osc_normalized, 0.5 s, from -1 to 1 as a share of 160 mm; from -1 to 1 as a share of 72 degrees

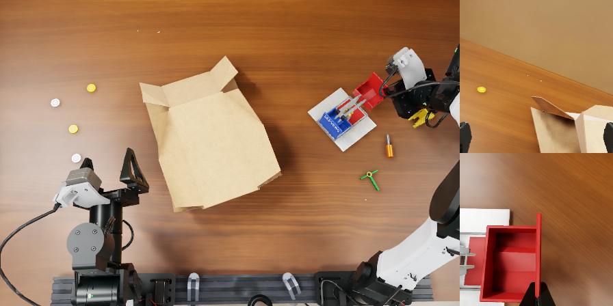R 432 -338 86, 49 34 -80, 60 -80 3, 3. L 242 263 185, 100 6 -7, 8 -94 34, 92. Camera 29 37 896, 30 -1 -95, -1 -100 0

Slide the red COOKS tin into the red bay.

[-0.010, 0.002, -0.137, 0.003, 0.005, 0.000, 1.00, 0.000, 0.000, 0.000, 0.000, 0.000, 0.000, -1.00]
